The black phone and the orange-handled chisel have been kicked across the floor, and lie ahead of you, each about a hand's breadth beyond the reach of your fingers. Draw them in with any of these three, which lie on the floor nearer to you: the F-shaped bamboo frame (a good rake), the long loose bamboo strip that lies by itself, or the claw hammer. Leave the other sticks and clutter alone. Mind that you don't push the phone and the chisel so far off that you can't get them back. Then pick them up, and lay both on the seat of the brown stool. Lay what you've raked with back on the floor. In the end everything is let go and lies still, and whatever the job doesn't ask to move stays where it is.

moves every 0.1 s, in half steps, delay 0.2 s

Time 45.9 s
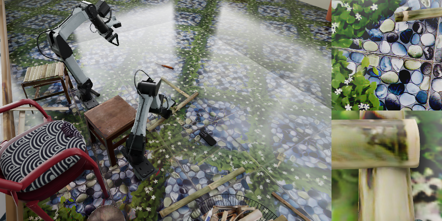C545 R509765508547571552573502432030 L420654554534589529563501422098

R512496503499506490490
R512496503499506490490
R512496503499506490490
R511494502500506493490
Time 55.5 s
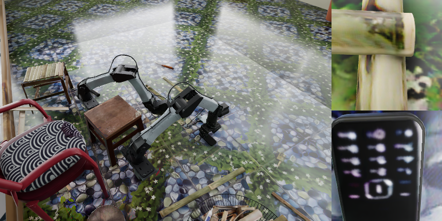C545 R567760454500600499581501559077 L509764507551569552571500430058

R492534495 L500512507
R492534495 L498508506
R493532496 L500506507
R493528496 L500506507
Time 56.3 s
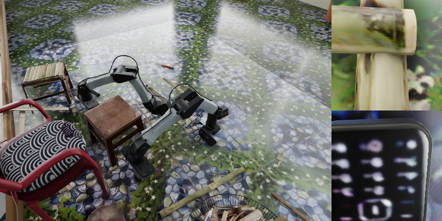C545 R567764454500600499581500559077 L509765508551569551571500429058

R492516495 L498504499
R492514495
R493512496
R498506496
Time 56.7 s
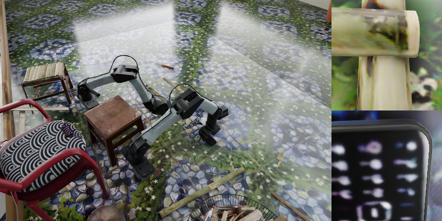C545 R567765454500600500581500559077 L509766508551569551570500429058

L498504499
hold
hold
hold
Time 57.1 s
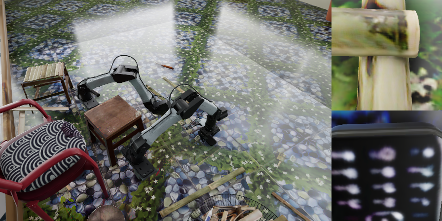C545 R566767454499600499581501559077 L509766508551569551570500429058

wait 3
R500498500500502500460 L498502499500500500460
R502498501500502500460 L500500500500500500460
R502498501500502500460 L500500500500500500461
R502496501500502500460 L498500499500500500470
R502498501500502500460 L498500499500500500470
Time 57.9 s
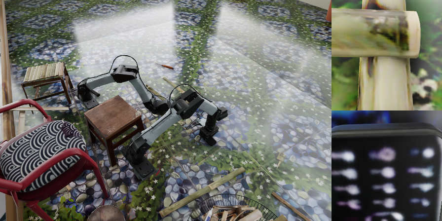C545 R566767454499600499581501559050 L509766508551569551570500429031

R502498501500500500460 L498500499500500500470
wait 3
R502492501 L498494499
R502486501 L500486500
R502472501 L498470499
R503460502 L498454499
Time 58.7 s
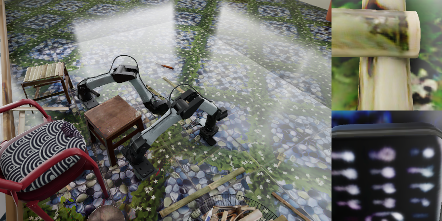C545 R566767453499600499581501559050 L509766508551569551570500429031

R505440503 L498432499
R507422504 L500408500
R512404508 L503390499
R518390512505500492490 L509374504503498495490
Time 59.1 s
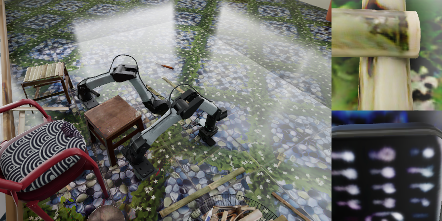C545 R564766452496600497580505559050 L508765508551570550570501428031

R520406513505500492490 L515386507505496492490
R518428512505500492490 L516406508508496488490
R513450509504500493490 L512426510509496489490
R508462505 L510438511508496491490
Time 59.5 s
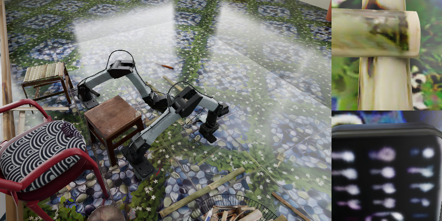C545 R565758453497600497581504559050 L507757507549573548569501428031

R510462507503500495490 L512438510508496491490
R512462508503500495490 L515434510509496489490
R512464508504500493490 L517436511508496488490
R513468509504500493490 L517444511508496488490
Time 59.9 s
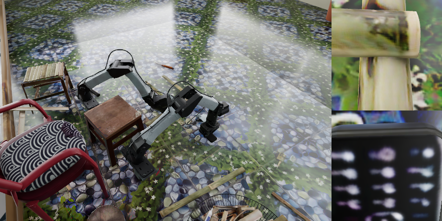C545 R565756453496600497580505559050 L507756507548574548569501428031

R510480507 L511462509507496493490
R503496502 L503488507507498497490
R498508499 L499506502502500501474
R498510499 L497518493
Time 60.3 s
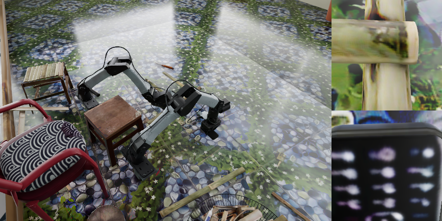C545 R567751454500600499581501559050 L509747508552569551571500429014

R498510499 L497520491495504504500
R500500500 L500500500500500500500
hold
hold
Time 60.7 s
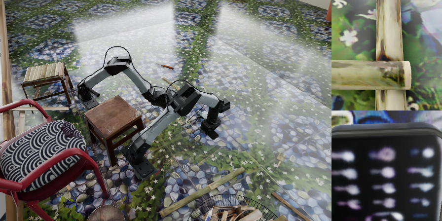C545 R567751454500600499581501559050 L510746509552567553571501430000

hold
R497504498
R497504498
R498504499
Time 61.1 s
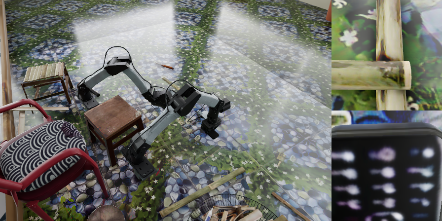C545 R567750454500600499581500559050 L510746509552567553571501430000

R498506499
R498504499 L503512492496500502540
R498506499 L503524485494500506540
R498506499 L504546486494498506540
R498506499 L502572489494498506516
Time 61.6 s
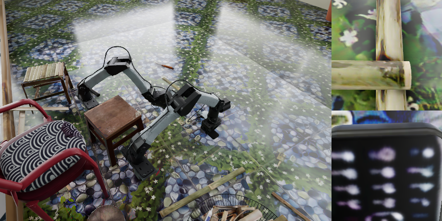C545 R567750454500600499581501559050 L510746509552567553571501430027

R498506499 L493598493495500508508
R498506499 L485604493496500509500
R498506499 L491586492495500504500
R498506499 L501564491
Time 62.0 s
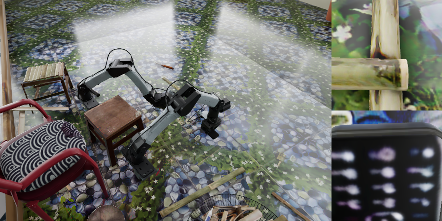C545 R567750454500600499581501559050 L511752509550568553572501430054

R498504499 L507548490495500497500
R498504499 L508542488494500498500
R498504499 L504544491
R498504499 L501546491
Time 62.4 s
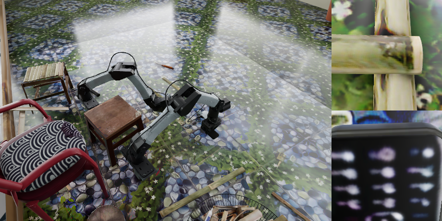C545 R567750454500600499581501559050 L510759509549568554572502431054

R498504499 L497546491
R498504499 L495548492
L495548492
L497544491
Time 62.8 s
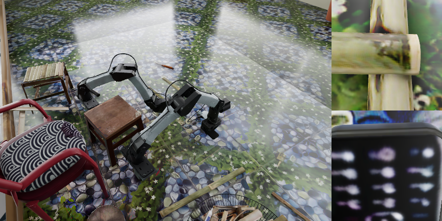C545 R567750454499600499581501559050 L510761509550568553572502431054

L497538491
L497534491
L498530492
L498532492
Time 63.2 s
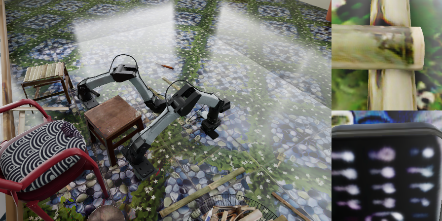C545 R567751454499600499581501559050 L510763509550568553572502431054

L497532491
L494530491
L494520494
L499508494
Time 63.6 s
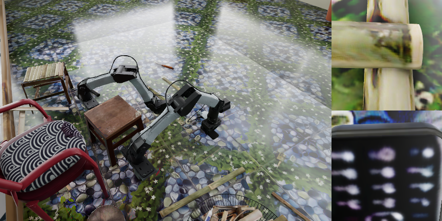C545 R567751454499600499581501559050 L511764509550569553572501431054

L498506496
L497506498
L495506497
L495506497
L497506498
L497506498
L497506498
L497506498
L497506498
L497506498
L498504499500500500460
L500500500500500500460
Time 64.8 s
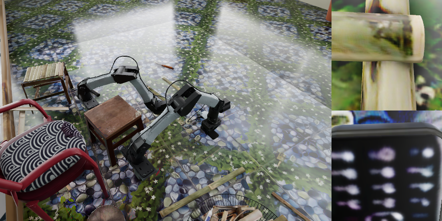C545 R567751454499600499581501559050 L510766509550569552572500431054

L502500501500500500465
L500500500500500500470
L500500500500500500470
L499500502500500500470
